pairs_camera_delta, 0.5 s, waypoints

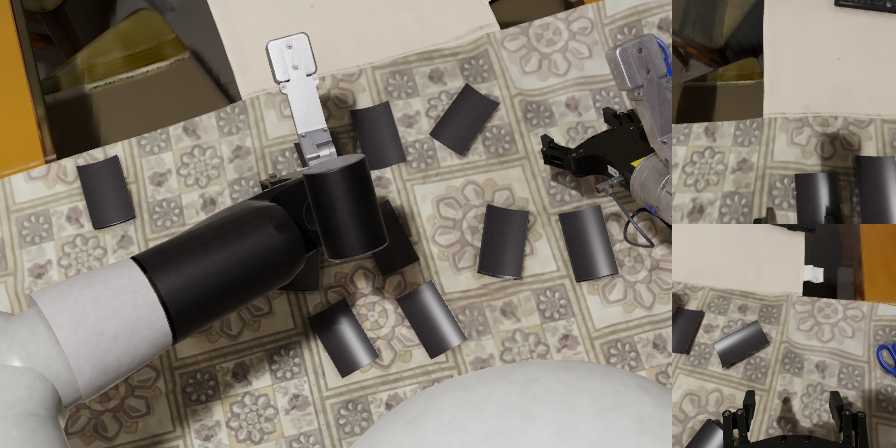R 268 -100 1056, -30 -41 86, 91 -40 13, 69. L -37 -57 1102, -18 -18 97, 95 -30 12, 60. Camera 1080, 0 -30 -95

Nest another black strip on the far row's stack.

R: position x=+10 y=+1 z=+5 rotation rx=-0.6 ry=+0.4 rz=-0.5 | L: position x=+32 y=-3 z=+5 rotation rx=+0.1 ry=-0.1 rz=+0.0 grip=+1
